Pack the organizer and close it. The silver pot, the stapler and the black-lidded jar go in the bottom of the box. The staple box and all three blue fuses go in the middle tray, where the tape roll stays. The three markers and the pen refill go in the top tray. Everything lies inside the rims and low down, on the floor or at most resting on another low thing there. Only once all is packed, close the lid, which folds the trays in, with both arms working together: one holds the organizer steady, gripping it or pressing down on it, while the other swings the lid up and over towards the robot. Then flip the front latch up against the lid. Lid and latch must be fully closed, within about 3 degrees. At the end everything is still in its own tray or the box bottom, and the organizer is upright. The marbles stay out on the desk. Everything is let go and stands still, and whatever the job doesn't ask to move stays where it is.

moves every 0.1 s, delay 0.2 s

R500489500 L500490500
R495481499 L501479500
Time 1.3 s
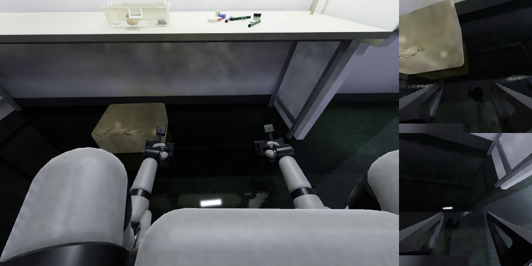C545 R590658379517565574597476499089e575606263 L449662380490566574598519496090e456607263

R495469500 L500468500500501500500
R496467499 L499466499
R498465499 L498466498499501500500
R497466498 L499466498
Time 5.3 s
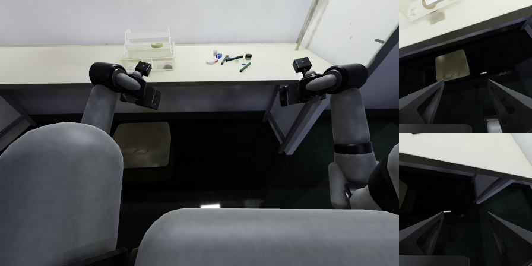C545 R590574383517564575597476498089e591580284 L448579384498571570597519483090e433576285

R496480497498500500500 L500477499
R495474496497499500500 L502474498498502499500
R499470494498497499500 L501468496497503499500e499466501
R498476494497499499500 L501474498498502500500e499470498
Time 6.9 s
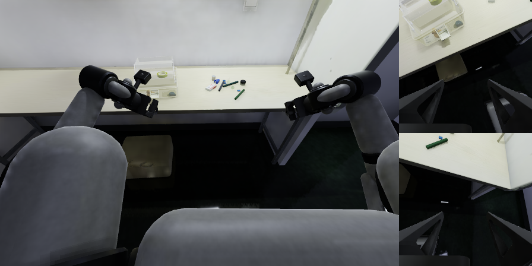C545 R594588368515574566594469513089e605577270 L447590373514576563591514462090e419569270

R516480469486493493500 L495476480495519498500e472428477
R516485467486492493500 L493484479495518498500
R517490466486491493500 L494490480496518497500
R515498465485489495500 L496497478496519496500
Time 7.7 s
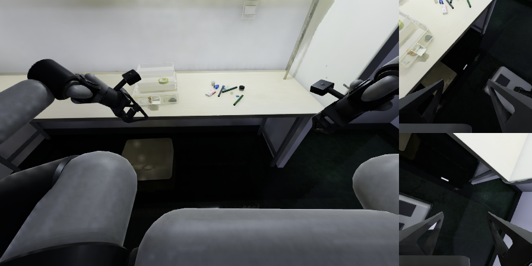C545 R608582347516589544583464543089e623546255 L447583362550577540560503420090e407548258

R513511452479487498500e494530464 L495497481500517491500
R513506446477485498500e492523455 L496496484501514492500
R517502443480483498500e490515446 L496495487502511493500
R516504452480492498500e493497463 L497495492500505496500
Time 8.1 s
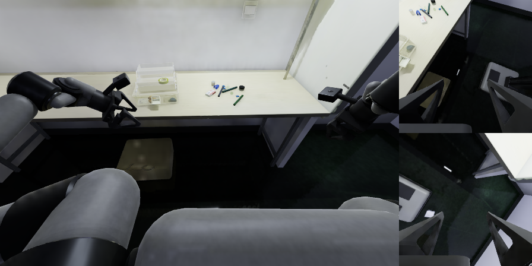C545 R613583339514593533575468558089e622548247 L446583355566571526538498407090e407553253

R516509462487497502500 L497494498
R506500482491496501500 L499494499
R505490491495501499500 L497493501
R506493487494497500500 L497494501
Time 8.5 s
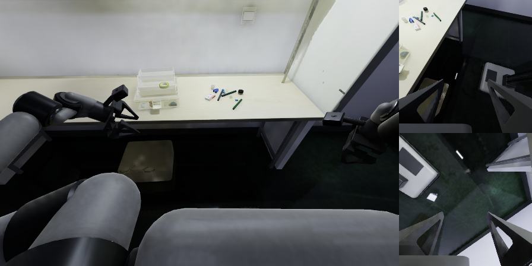C545 R617590323513598515564480574089e618555233 L445588352571567521530498405090e407555251

R504493487493496500500 L497494501
R504494490495500501500 L498496501
R504494487494497500500
R508495484495494501500 L500502500
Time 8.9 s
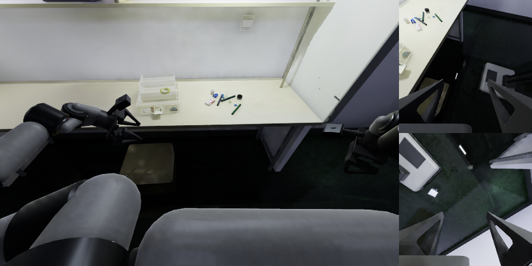C544 R617601322514599509562484577089e615561232 L442598354571567521531497405090e404559253

R505496486494497501500 L500503500
R505494488494498500500
R505494488494497501500
R504495491497499501500
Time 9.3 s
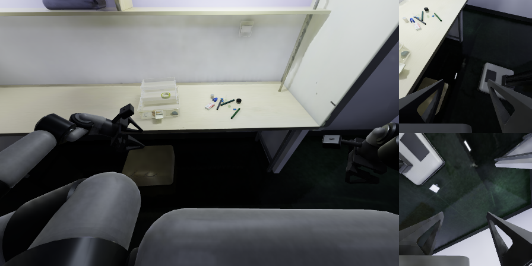C545 R623609313514599503556489582089e617565224 L446608350571567521531497405090e408561249

R505496491497500501500 L501504499
R504499491496498501500 L501508499
R504499490496498501500 L501507498e503494501
R505498491497499501500
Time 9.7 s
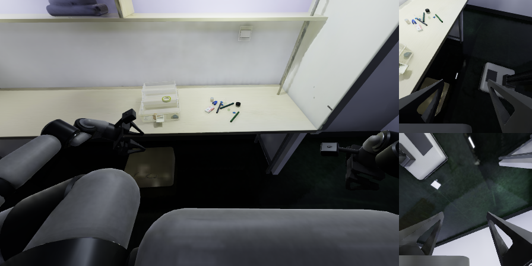C544 R623620311514599499553493584089e615572223 L444620351571568521531497405090e407566252

R504499490497499501500
R505499491497499501500 L502503499
R503499493 L501503499
R502500496
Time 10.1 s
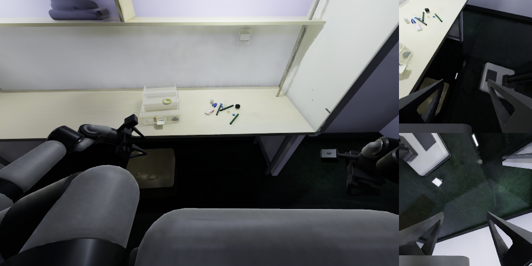C545 R625619308514599496549496587089e616569221 L445620349570567522532497405090e410564249

R501501497 L500503500
R501502497 L501505499
R501502497 L500503499
R500502497
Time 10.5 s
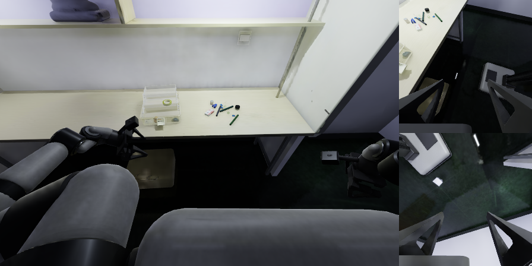C545 R624624309513599495550497587089e613574222 L444625352571567521531497405090e408569253

R500502498
hold
hold
hold
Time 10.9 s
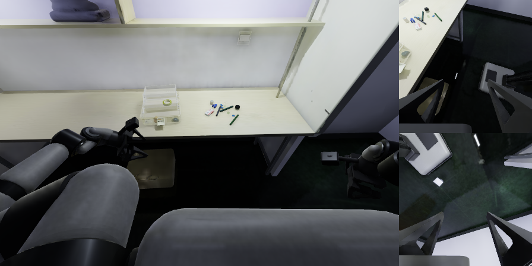C545 R625624309513599495550498587089e613574223 L444626352571568521531497405090e408569253

hold
B505500505
B510500509
B515499511
B518499513
B519498513
B519498513
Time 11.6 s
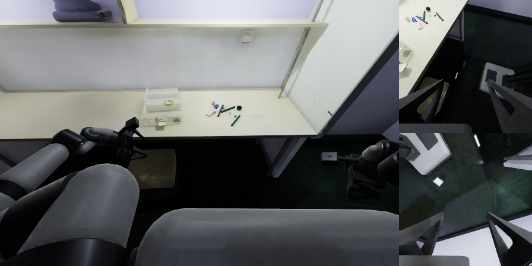C545 R624625310513599495550498587089e613574223 L443626352571567522532497405090e408569254

B519498513
B519498513
B519498513
B519497513
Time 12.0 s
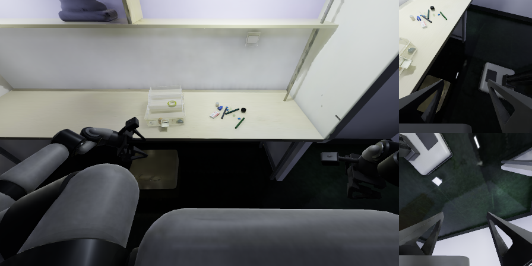C545 R626620309513599495549498587089e615570222 L445622351570568522532497405090e410565252

B519497513
B519497513
B519497513
B519498513
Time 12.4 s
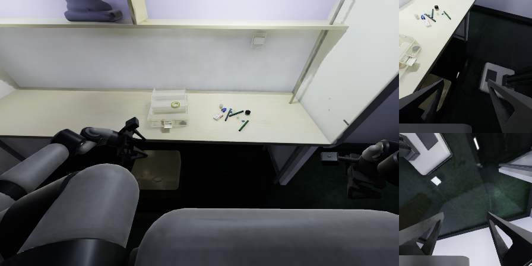C545 R624623309513599495549498587089e614573222 L443625350570568522533497406090e409568251

B519498513
B519498513
B519498513
B520498513
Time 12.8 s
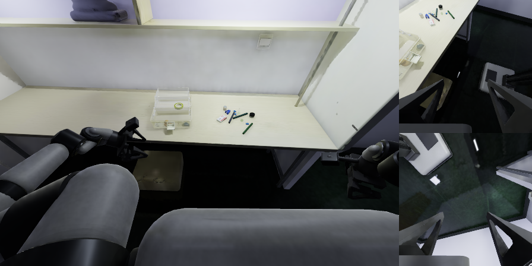C545 R626623311513599495549498587089e616572224 L445624352570568522533497406090e411567252

B520498513
B520498513
B519498513
B519498513
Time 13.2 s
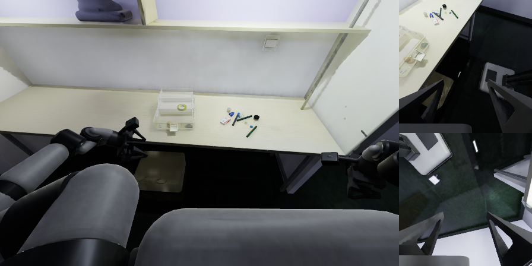C545 R624621310513599495550498587089e613570223 L443622352570568522532497405090e408565253

B519499513
B519499513
B519499513
B519499513
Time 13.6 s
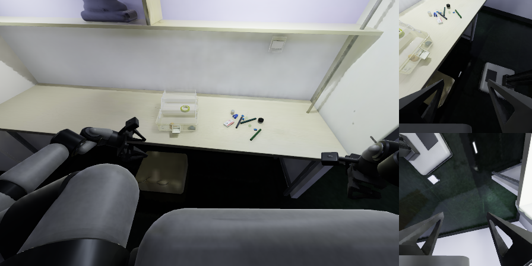C545 R624622312513599495549498587089e613572225 L443624354570568522532497405090e408567254

B519499513
B519500513
B519500513
B520500513
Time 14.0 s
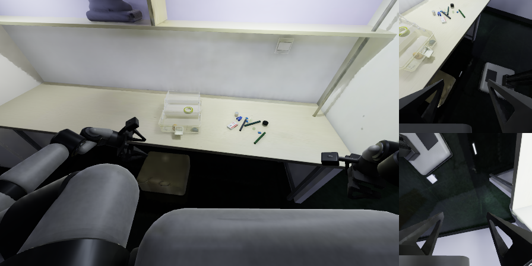C545 R625620310513599495549498587089e615569223 L444622351570568522532497405090e410565252

B520500513
B520499513
B520499514
B519499513
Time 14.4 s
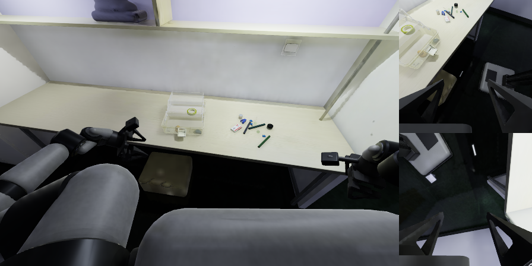C545 R628618314513599495549498587089e618567227 L447620354570568523533497406090e413562255

B519500513
B519500513
B519500513
B519500513
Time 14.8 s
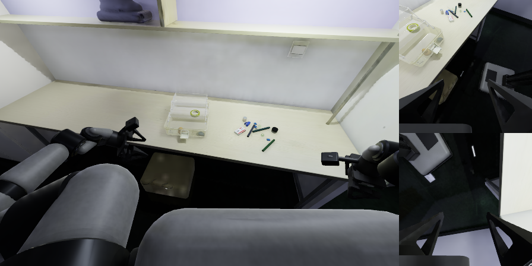C545 R627623308513599495550498587089e616572221 L446625351571568522532497405090e411567252

B520500513
B520499513
B520499513
B520499513
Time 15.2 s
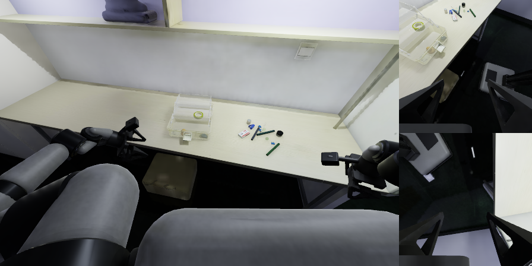C545 R626624306513599495549498587089e615573220 L444626348570568522532497405090e410569249

B519500513
B519500513
B519500513
B519499514
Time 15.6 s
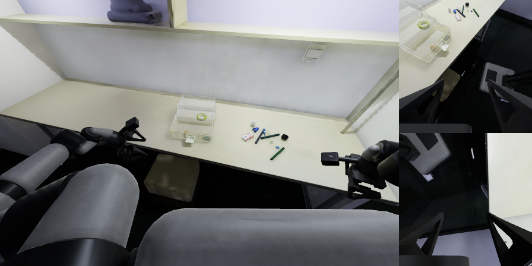C545 R627619307513599495549498587089e617569220 L446621347570568522533497406090e412564248

B520499513
B520499513
B520500513
B519500513
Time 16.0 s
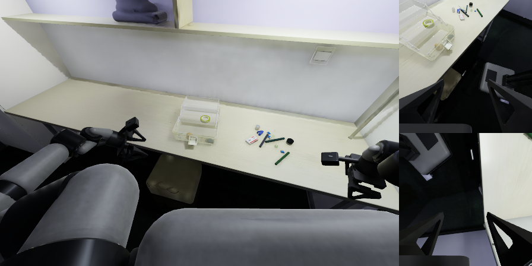C545 R625623307513599495550498587089e614572221 L444624350571568522532497405090e409567251

B519500514
B519499513
B519499513
B520499513
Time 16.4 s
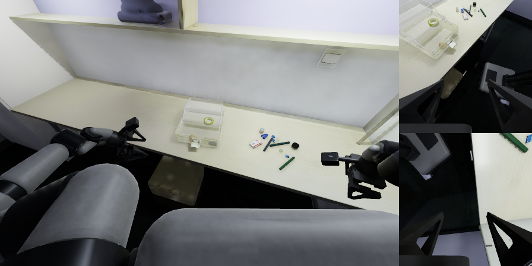C544 R625621309513599495550498587089e613570222 L444622352571568521531497405090e409565253

B520499513
B520500513
B520500513
B519500513
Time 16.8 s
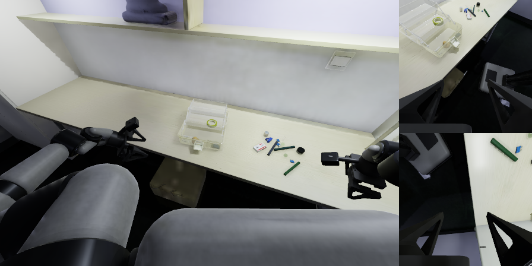C545 R631621310513599495548498588089e622570223 L450622350570568523533497406090e416565250

B519499513
B519499513
B519499514
B520499513
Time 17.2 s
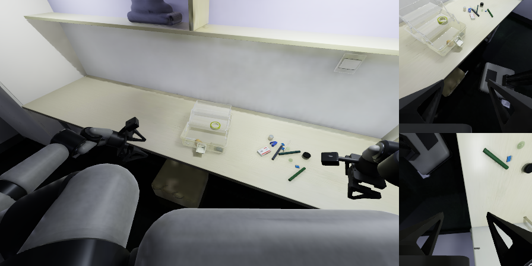C545 R625622308513599495549498587089e615572221 L444624350570568522532497405090e410567251

B520500513
B520500513
B520500513
B520499513
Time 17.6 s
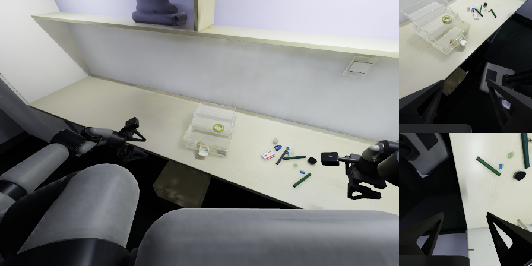C545 R625621311513599495549498587089e615571224 L444623352570568522532497405090e410566253

B519499513
B519499514
B519499513
B520499513
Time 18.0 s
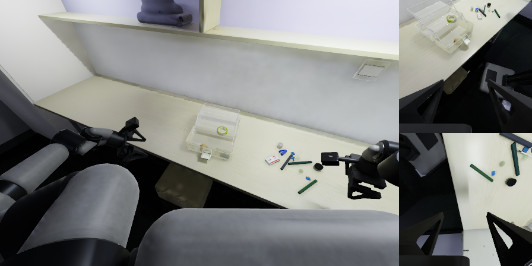C545 R627625307513599495549498587089e617575221 L446627349570568522532497405090e412570250

B520499513
B520499513
B520500513
B520500513
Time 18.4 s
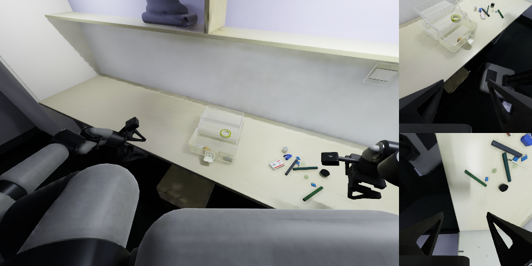C545 R626622309513599495549498587089e616572222 L445624350570568522533497406090e411567250

B519500513
B519499513
B519499513
B520499513
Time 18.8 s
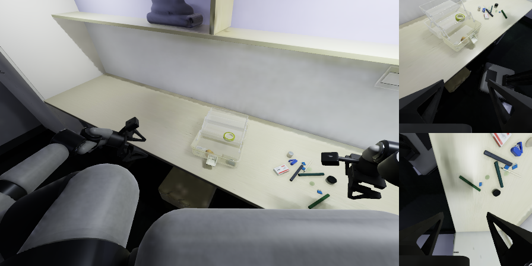C545 R624620310513599495550498587089e613569223 L443621353571568522532497405090e408564254

B520499513
B520499513
B520499513
B520499513
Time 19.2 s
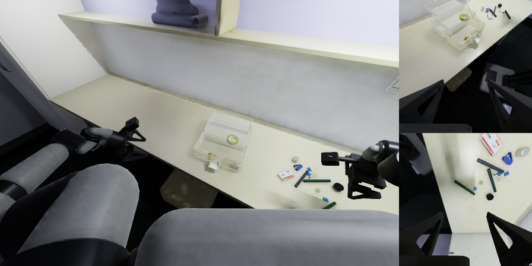C546 R624622307513599495550498586089e613571220 L444623351571568521531497405090e408566253

B520499513
B519499513
B519500513
B519500513
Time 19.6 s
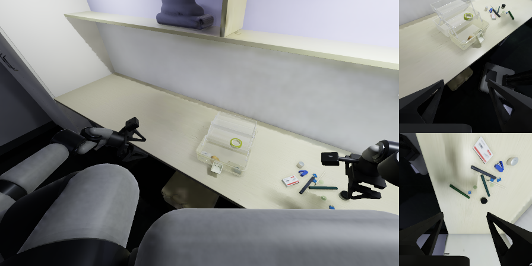C545 R624622311513599495549498587089e614571225 L443623353570568522532497405090e409566254

B520500513
B520499513
B520499513
B520499514
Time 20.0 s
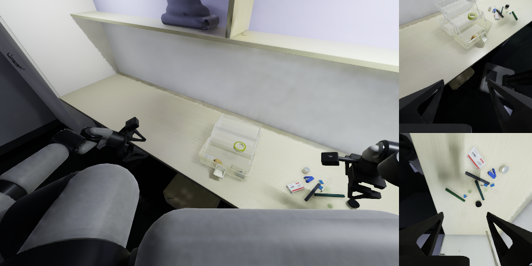C545 R627620306513599495551498586089e615569219 L447621351571568521531497405090e411564252

B520499513
B520499513
B519499513
B519499513
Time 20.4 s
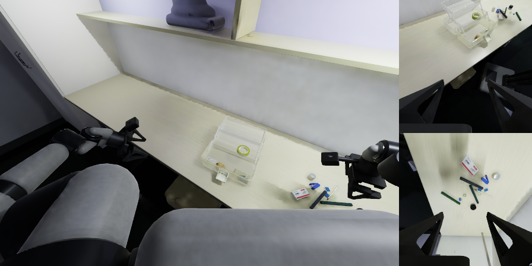C545 R625621309513599495549498587089e615570222 L444623350570568522533497406090e410566251

B519499514
B520499513
B520499513
B520499513
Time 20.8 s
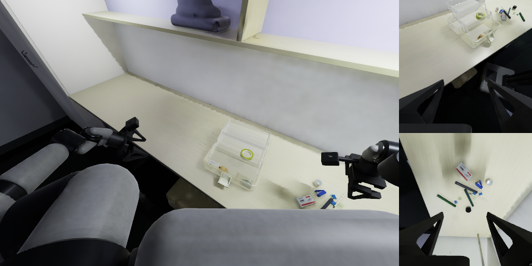C545 R624622309513599495550498587089e613571222 L443623352571568521531497405090e408566254

B520499513
B515499509
B510500506
B505500503
